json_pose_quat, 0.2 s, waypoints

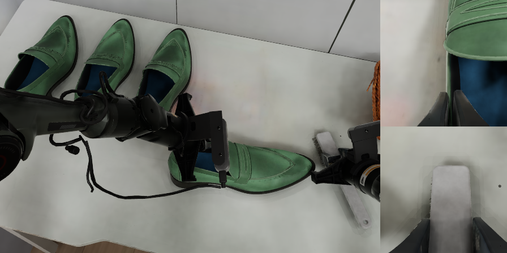R 404 -221 26, 62 31 -72, 46 -89 1, 31. L 346 44 77, 32 -44 -84, -94 -27 -22, 4. Camera 11 -3 763, 47 11 -88, 23 -97 0
{"right": {"position": [0.404, -0.221, 0.026], "rotation": [0.081, -0.902, -0.221, -0.363], "gripper": 0.031}, "left": {"position": [0.346, 0.044, 0.077], "rotation": [0.074, 0.746, -0.602, 0.277], "gripper": 0.004}}

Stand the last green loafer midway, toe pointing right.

{"right": {"position": [0.409, -0.221, 0.024], "rotation": [0.077, -0.903, -0.218, -0.362], "gripper": 0.050}, "left": {"position": [0.347, 0.044, 0.078], "rotation": [0.072, 0.744, -0.602, 0.280], "gripper": 0.027}}
